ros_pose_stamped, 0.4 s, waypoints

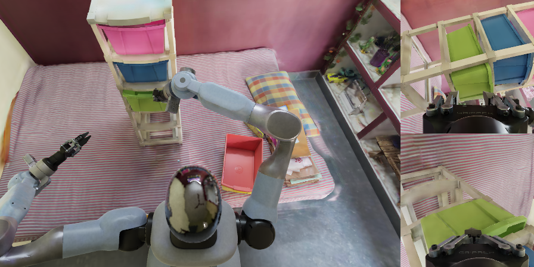R 551 185 514, 41 52 -75, -5 83 55, 0. L 397 474 454, 76 -65 0, -17 -20 97, 43. Camera -111 -1 1313, 52 -3 -86, -1 -100 2
right_pose: {position: {x: 0.5514, y: 0.1845, z: 0.5142}, orientation: {x: 0.037, y: 0.935, z: 0.286, w: 0.206}}
right_gripper: {position: 0.0000}
left_pose: {position: {x: 0.3969, y: 0.4745, z: 0.4535}, orientation: {x: 0.676, y: 0.211, z: 0.378, w: 0.596}}
left_gripper: {position: 0.0429}

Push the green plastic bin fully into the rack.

right_pose: {position: {x: 0.5915, y: 0.1865, z: 0.5119}, orientation: {x: 0.039, y: 0.935, z: 0.285, w: 0.206}}
left_pose: {position: {x: 0.3969, y: 0.4745, z: 0.4536}, orientation: {x: 0.676, y: 0.211, z: 0.377, w: 0.596}}
left_gripper: {position: 0.0434}
